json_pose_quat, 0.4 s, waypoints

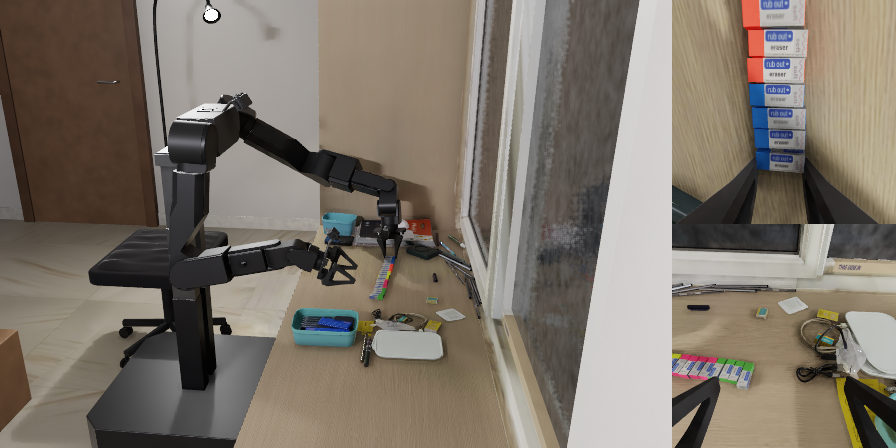R 446 -236 105, 94 -1 -34, 0 -100 3, 99. L 553 116 15, 7 -19 -98, -98 15 -10, 34. Camera 545 -1772 813, -9 94 -34, 100 9 0
{"right": {"position": [0.446, -0.236, 0.105], "rotation": [0.013, 0.818, 0.010, 0.575], "gripper": 0.099}, "left": {"position": [0.553, 0.116, 0.015], "rotation": [0.037, 0.644, -0.758, 0.094], "gripper": 0.034}}

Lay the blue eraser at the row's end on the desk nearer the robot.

{"right": {"position": [0.446, -0.238, 0.104]}, "left": {"position": [0.555, 0.126, 0.044], "rotation": [0.032, 0.639, -0.762, 0.097], "gripper": 0.026}}
